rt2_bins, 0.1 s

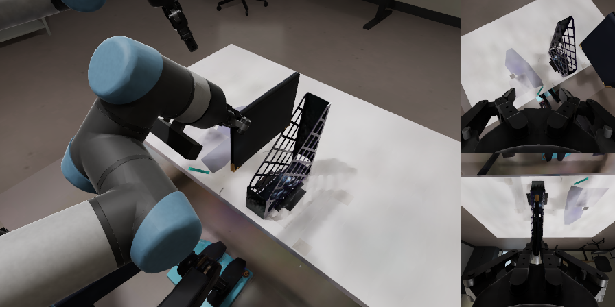R 520 -177 423, 71 0 -70, 0 100 0, 12. L 627 82 460, 33 -18 -93, -47 -88 0, 85. Camera 175 -481 815, 50 47 -73, 69 -73 0

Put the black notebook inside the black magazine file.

0 138 127 118 128 128 128 255 128 128 128 128 128 128 1
